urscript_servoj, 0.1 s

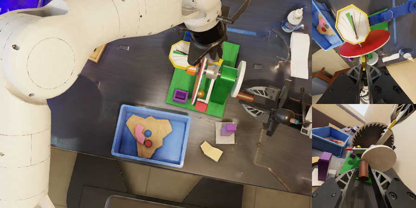R joints -51 -20 15 -83 28 -45 32, 395 -178 108, 27 90 -33, 87 -8 49, 30. L joints -29 -88 47 -71 102 -8 58, 435 -83 232, -15 -35 -92, 92 -38 -1, 8. Camera 107 1 1068, 23 4 -97, 18 -98 0
servoj([-0.8826, -0.3518, 0.2600, -1.4507, 0.4873, -0.7876, 0.5561]) # right
rq_move(162) # right
servoj([-0.5115, -1.5294, 0.8260, -1.2366, 1.7791, -0.1422, 1.0153]) # left
rq_move(230) # left

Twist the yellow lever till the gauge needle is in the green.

servoj([-0.5377, -1.4979, 0.8193, -1.3138, 1.6978, -0.2664, 0.9064]) # left
rq_move(255) # left
